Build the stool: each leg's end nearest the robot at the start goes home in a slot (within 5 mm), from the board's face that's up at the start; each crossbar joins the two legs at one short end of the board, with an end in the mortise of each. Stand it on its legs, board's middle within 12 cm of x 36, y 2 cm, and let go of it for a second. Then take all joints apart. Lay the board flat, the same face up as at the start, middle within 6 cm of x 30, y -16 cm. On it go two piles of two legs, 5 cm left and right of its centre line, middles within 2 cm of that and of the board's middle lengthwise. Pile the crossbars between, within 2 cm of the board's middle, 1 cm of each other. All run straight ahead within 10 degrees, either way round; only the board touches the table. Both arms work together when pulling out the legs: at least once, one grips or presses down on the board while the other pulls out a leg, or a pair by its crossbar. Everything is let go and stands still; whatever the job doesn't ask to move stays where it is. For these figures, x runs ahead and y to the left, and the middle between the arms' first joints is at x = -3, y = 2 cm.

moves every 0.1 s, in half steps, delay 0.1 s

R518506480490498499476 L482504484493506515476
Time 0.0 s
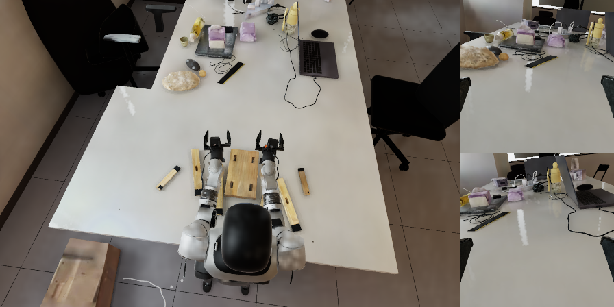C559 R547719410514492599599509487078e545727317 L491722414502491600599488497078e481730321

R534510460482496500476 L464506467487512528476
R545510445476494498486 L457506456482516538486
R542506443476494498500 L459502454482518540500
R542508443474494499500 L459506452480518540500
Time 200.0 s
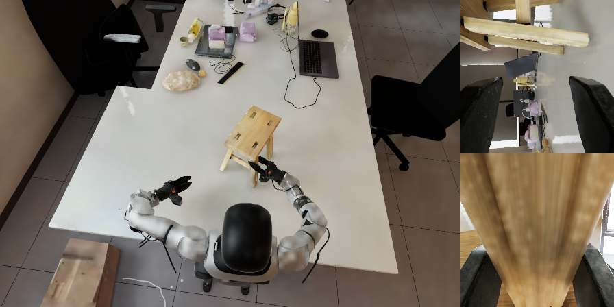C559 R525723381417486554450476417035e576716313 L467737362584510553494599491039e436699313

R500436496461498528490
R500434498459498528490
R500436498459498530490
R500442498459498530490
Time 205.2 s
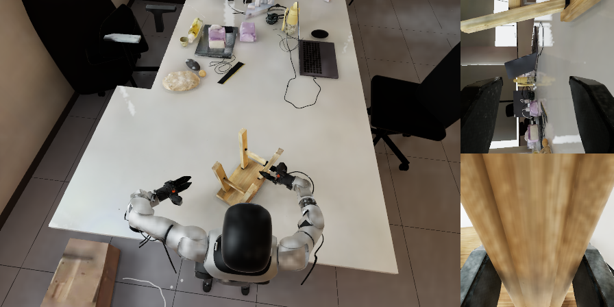C559 R538745380416516553554513583035e573719314 L467737362584510553494599491039e436699313

R501520492492500499490
R501520492492500499490
R503520494492502499490
R501518494494500499490
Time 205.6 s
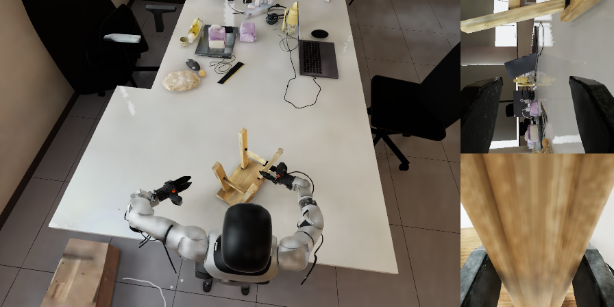C559 R538745380416515553555513583035e573719314 L467737362584510553494599491039e436699313

R501518494494500499490
R503518494494500499517 L516500496506508495517
R503518492494500497517 L530500495511516493517
R514514484494500499514 L539500492515520492509
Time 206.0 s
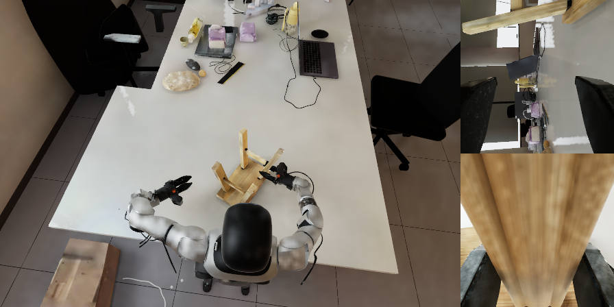C559 R538748379417518552555517582048e573719313 L469737362586507550496600493054e437700314

R526494483 L541500492515522492500
R543484467502502500500 L543496490515522490500
R550476455 L547498489515522490500
R526468439510506503500 L549494487515518492500
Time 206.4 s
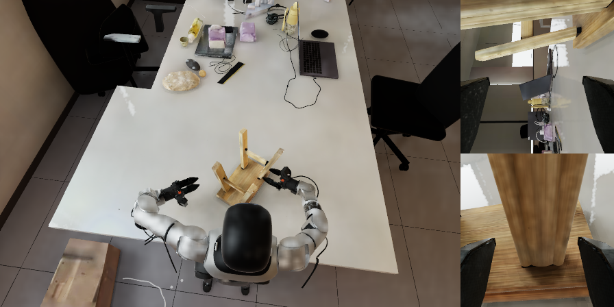C559 R544749375417520552556517581050e577719309 L475737360591500541500600500055e439703316

R497460434517506506500 L555494484513516493500
R487464453515506507500 L541494486510512495500
R472460459517506508500 L541494484506508497500e495508488
R467462453519510506500 L546496481504508498500e492508485
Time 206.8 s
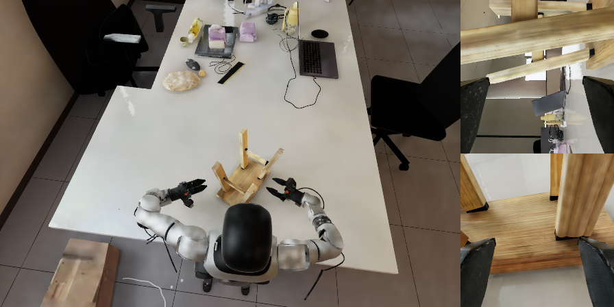C559 R545746363419517556558514580050e585717296 L482737358594494534504600507055e440704317

R464464443521508504500 L550488481508508495500
R456460442522506504500 L554486482510508495500
R460464444520508502500 L552490479506506497500
R462468444518508502500 L550488479504504496500
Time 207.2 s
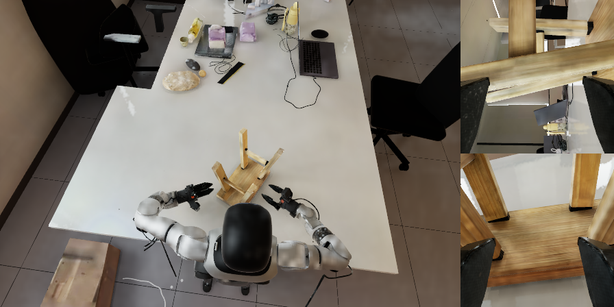C559 R539743353422510562563510577050e588716287 L490737354595493530505600509055e439705314

R474472464516506502500 L535488486
R479478468512504503500 L531490489
R483484470510504501500 L527492491504502498500
R480486466508502501500 L527492491
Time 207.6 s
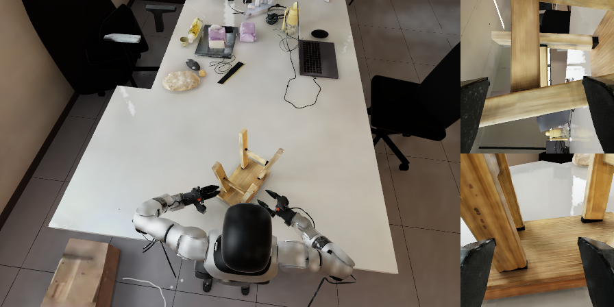C559 R534739346425504566566505575050e588715280 L496736351596492528506599510055e438705313

R483488472508502501500 L523492492
R485490475506502501500 L521492492
R488492479 L519492492
R488492479504500502500 L517492494
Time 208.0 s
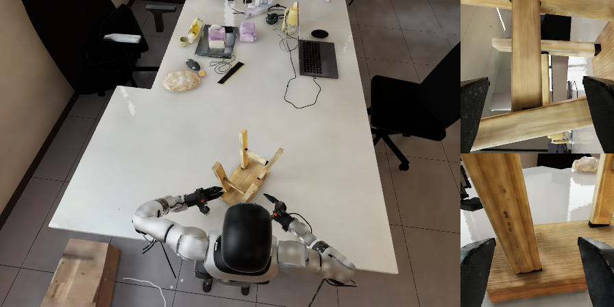C559 R532738343426502568568502574050e588715278 L499736350596492528505599511055e438705313

R490492479504502502500 L517492494502502496500
R490494479 L516492494
R490492483 L514494495
R493496487 L512494495
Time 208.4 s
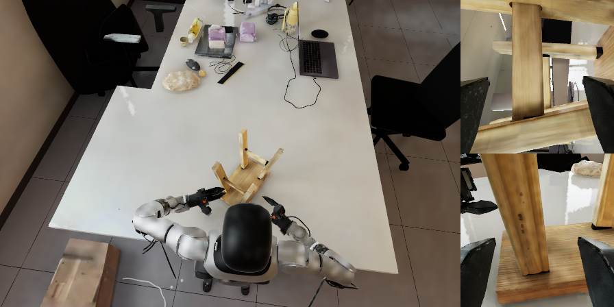C559 R531737340427501569569501573050e588715276 L500736349596491528506599511055e438706313

R495498490 L510494497
R497500492 L510494497
R497498492 L508494497
R497498492 L506494497
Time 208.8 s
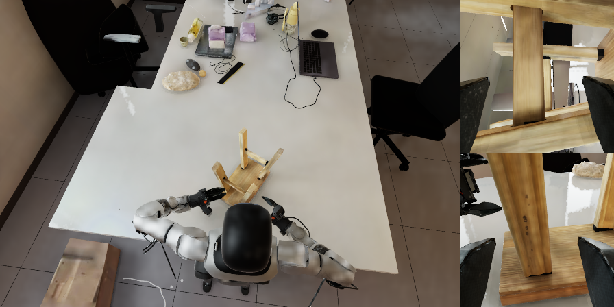C559 R530737340427501569569501573050e588715276 L501736349596491527506599512055e438706313

R499498494 L504496498
hold
hold
hold
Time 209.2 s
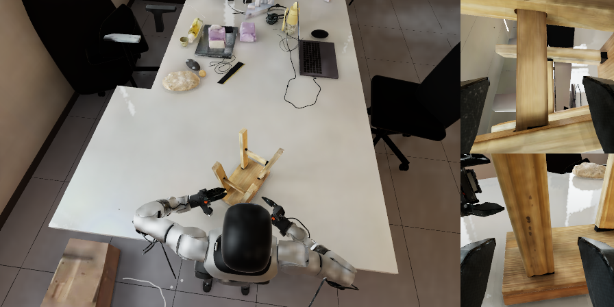C559 R530736339427500568568501573050e588715275 L502735349596490527507599512055e438706313

hold
R492500505502500500460 L517498506
R487500509502502500460 L533496513500502500500
R483502512500502500464 L542494514
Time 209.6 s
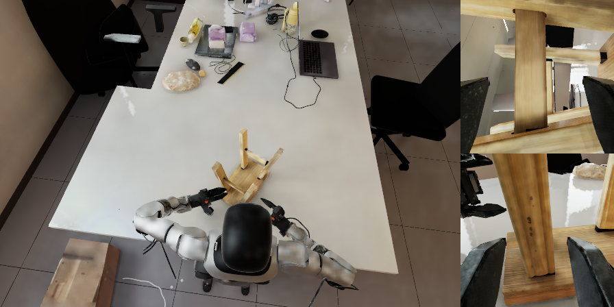C559 R529736340427499569569501573017e588715276 L504735349596490527507599511055e439707314

R485504510500502498484 L538492514
R487502509 L529494513
R490502505 L519494508
R492500505 L515494509
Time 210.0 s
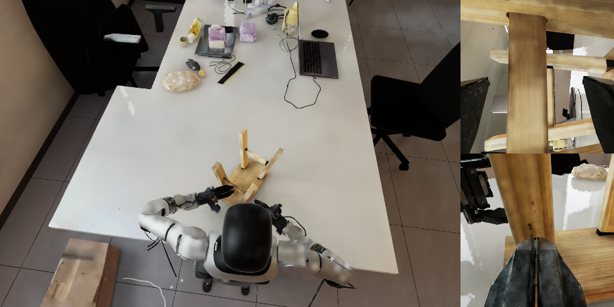C559 R527736341428500569569500572000e587717277 L510735351596490526507599511055e441708316

R492500505 L515494507
R491500507 L519492508502502500500
R490500505 L519492508
R492500505 L519492508
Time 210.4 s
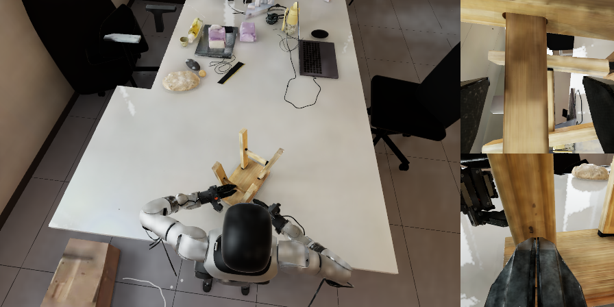C559 R526736342428500569569500572000e587718277 L512734352596490526507599511055e442709317

R492500505 L515496507
R494500505 L509496505
R496500502 L505496506
L502494504
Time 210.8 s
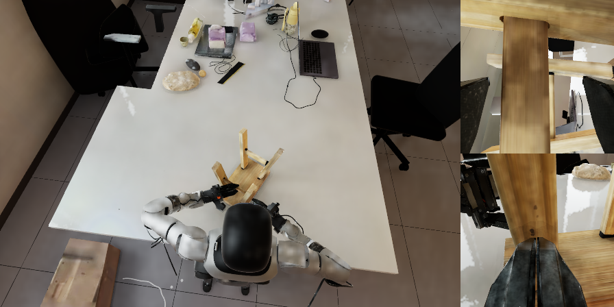C559 R526737342428500569569500572000e587718278 L514734352596490526507599511055e443709318

L502494504
L502494504
L502494502
hold
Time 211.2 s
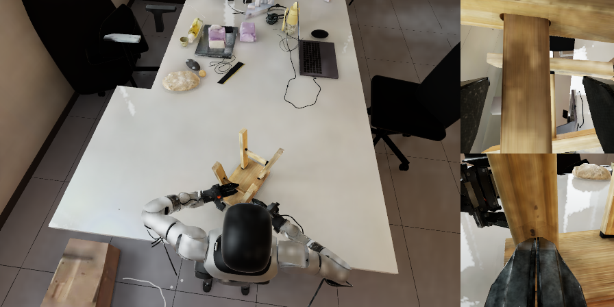C559 R525737342428500569569500572000e586718278 L514734353596490526507599511055e443709318

hold
hold
hold
R493500507 L500500500500502500460
R485500512 L500500500500502500460
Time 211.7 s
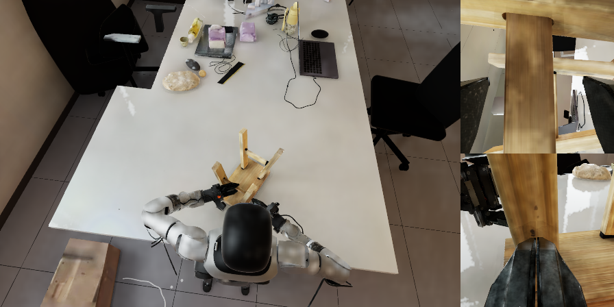C559 R525737342428500569569500572000e586719278 L514733353596490526507599512048e443709318

R483500512 L498502500500502500460
R485502510 L498506500498500502475
R484498506 L509506485496506500475
R482494504500498502500 L517506468494514499475
